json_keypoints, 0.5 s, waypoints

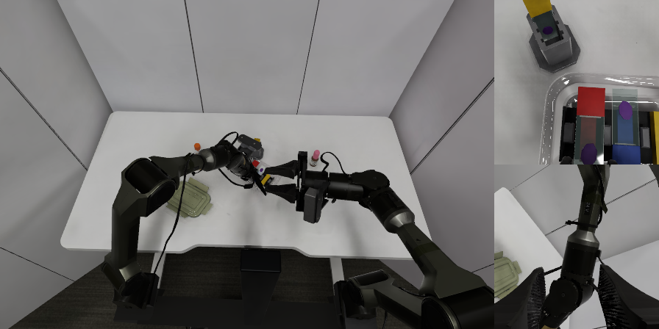R 182 -50 338, 16 97 -17, 48 7 87, 38. L 376 13 63, 34 -21 -92, -55 -83 -1, 21. Camera -162 -14 910, 56 3 -83, 5 -100 0
{"right": {"points": [162.8, -166.6, 358.4, 168.3, -51.9, 313.2, 195.9, -47.8, 363.6]}, "left": {"points": [335.2, 38.7, 172.6, 364.6, -3.9, 62.5, 387.2, 30.3, 62.9]}}

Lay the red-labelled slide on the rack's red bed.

{"right": {"points": [162.8, -166.6, 358.8, 168.0, -52.0, 313.2, 196.0, -47.8, 364.2]}, "left": {"points": [334.9, 39.2, 164.4, 368.1, 1.6, 54.4, 384.0, 26.0, 54.8]}}
